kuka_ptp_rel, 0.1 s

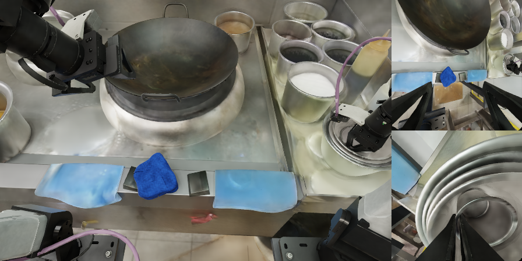R joints -32 104 59 -48 -7 -75, 258 -395 154, 3 13 -99, 69 -72 -7, 6. L joints -9 65 69 -64 16 -17, 255 171 377, 42 -35 -83, -2 -93 38, 89. Camera -92 4 667, 62 1 -79, 1 -100 0

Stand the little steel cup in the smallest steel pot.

R: PTP_REL {A1 -0.01, A2 -0.01, A3 0.08, A4 -0.06, A5 -0.01, A6 0.04}
R: GRIP(0.0)
L: GRIP(89.6)
